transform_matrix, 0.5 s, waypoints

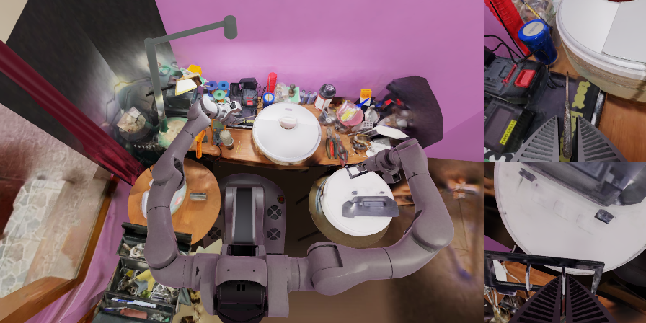R 454 -558 260, 18 9 -98, -47 88 0, 4. L 742 28 222, 34 -47 -82, -93 -30 -21, 24. Camera 41 -7 1407, 36 1 -93, 2 -100 -1
right matrix: -0.865 -0.468 0.180 0.454 -0.459 0.884 0.094 -0.558 -0.203 -0.001 -0.979 0.260; gripper: 0.004
left matrix: 0.146 -0.930 0.336 0.742 -0.831 -0.300 -0.469 0.028 0.537 -0.211 -0.817 0.222; gripper: 0.024

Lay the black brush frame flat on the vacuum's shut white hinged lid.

right matrix: -0.862 -0.486 0.146 0.497 -0.474 0.874 0.109 -0.444 -0.181 0.024 -0.983 0.320; gripper: 0.000
left matrix: 0.147 -0.931 0.334 0.740 -0.831 -0.300 -0.469 0.026 0.537 -0.209 -0.817 0.266; gripper: 0.026
